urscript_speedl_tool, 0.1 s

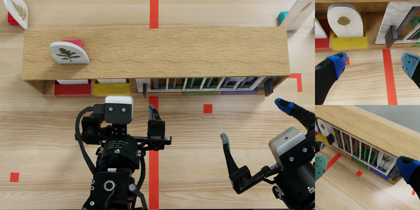R 149 613 106, -46 36 81, 85 -9 52, 94. L -53 727 148, 7 62 78, 100 -4 -5, 75. Camera 822, 0 98 21, 100 0 0

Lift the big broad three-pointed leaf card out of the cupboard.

speedl(in_tool([0.000, 0.000, 0.000, 0.00, 0.00, 0.00]), a=5) # right
rq_move(0) # right
speedl(in_tool([-0.016, -0.239, 0.032, 0.12, 0.66, -0.08]), a=5) # left
rq_move(50) # left
